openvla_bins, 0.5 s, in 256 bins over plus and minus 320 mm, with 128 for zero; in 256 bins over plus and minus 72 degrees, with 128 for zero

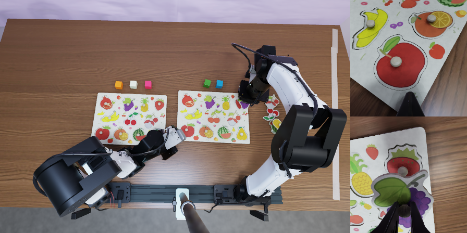R 276 -63 783, -1 31 95, 98 20 -5, 11. L 13 85 785, 70 -22 68, 50 83 -24, 0. Camera 795, 1 -29 -96

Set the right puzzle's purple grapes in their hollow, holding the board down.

87 127 138 129 130 135 13 128 128 128 128 129 128 0
